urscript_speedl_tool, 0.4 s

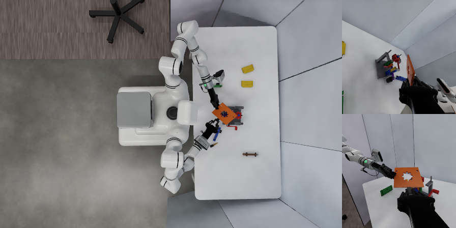R 293 1876 9, 61 21 77, 77 8 -63, 16. L 292 1830 102, 39 40 -83, -36 -76 -54, 19. Camera 2007, 0 100 3, 100 0 0

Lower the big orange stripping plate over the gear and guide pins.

speedl(in_tool([0.000, 0.000, 0.000, 0.00, 0.00, 0.00]), a=5) # right
rq_move(255) # right
speedl(in_tool([0.008, 0.000, 0.028, -0.01, -0.02, 0.00]), a=5) # left
rq_move(174) # left
